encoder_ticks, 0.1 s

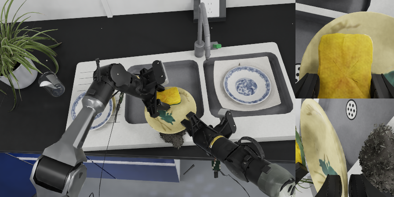R joints 44 88 -48 2 -3 90, 309 3 156, 62 58 -52, -37 -37 -85, 5. L joints -16 108 -96 -30 68 65, 390 77 188, 16 -53 -83, -96 -27 -1, 45. Camera 19 -8 855, 48 17 -86, 7 -98 -16
2548,3055,1503,2073,2010,3067,5,1862,3272,953,1702,2818,2792,45

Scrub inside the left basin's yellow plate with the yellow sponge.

2551,3081,1490,2076,1977,3057,0,1863,3253,952,1674,2833,2800,41
